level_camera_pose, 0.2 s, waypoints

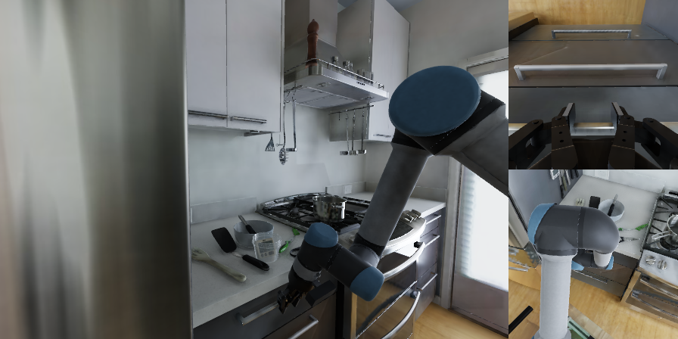R 110 468 611, -23 92 33, -82 0 -57, 43. Camera 379, 0 7 100, 100 0 0
R528617403477592533418500443043

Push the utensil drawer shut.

R527617404477592533418500443044
